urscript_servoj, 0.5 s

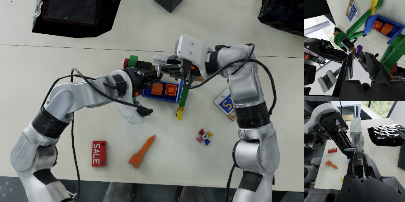R joints -90 -32 38 46 30 30 76, 380 14 220, 7 87 -49, 100 -8 -1, 10. L joints -75 56 -41 9 24 -40 -50, 356 34 196, 46 -64 -62, 2 70 -71, 25. Camera 145 19 834, 24 2 -97, 10 -100 0
servoj([-1.5685, -0.5502, 0.6570, 0.8030, 0.5200, 0.5211, 1.3279]) # right
rq_move(225) # right
servoj([-1.3052, 0.9709, -0.7210, 0.1629, 0.4111, -0.6946, -0.8667]) # left
rq_move(178) # left

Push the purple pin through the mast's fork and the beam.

servoj([-1.5680, -0.5498, 0.6646, 0.8020, 0.5160, 0.5329, 1.3269]) # right
rq_move(255) # right
servoj([-1.2997, 0.9698, -0.7192, 0.1488, 0.4071, -0.7029, -0.8643]) # left
rq_move(172) # left
